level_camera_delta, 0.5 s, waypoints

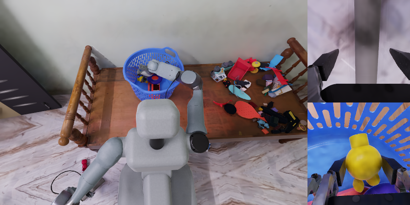R -112 1060 879, -38 87 30, 16 -26 95, 57. L -531 1466 7, 13 98 14, 71 0 -71, 90. Camera 1117, 0 86 51, 100 0 0

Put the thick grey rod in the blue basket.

R499517501500500500459 L503514499499500499501
